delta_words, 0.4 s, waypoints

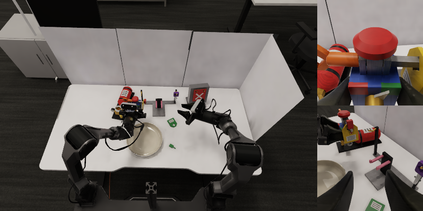R 128 802 515, -79 33 51, 55 1 84, 36. L -119 878 579, 14 36 92, 99 -1 -14, 48. Camera 1028, 1 83 55, 100 -1 0

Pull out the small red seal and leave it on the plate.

R right 0 close 1 L right 120 down 21 near 27 tipnear 1 ccw 9 tipleft 1 close 11
